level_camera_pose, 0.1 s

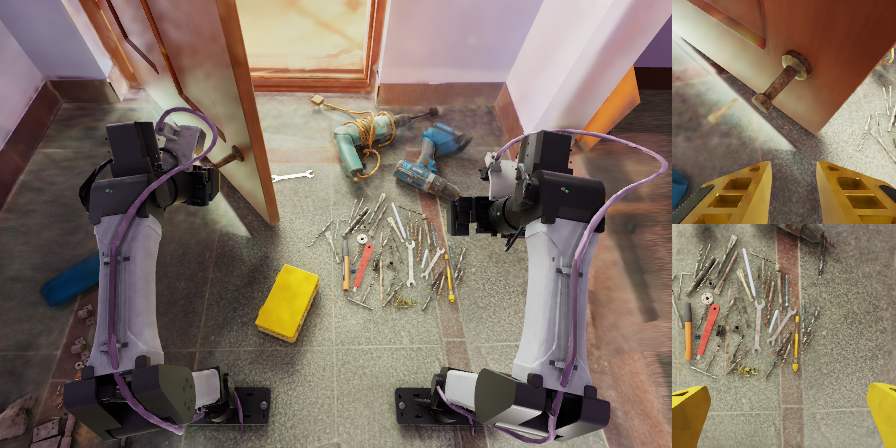R 279 572 366, -1 90 44, 100 1 1, 94. L -245 562 453, 16 68 72, 98 -5 -17, 28. Camera 873, 1 85 53, 100 -2 0
R570643341499590544600501501094 L439640363516568572598495483028

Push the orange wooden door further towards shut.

L446634380535541584592498462002
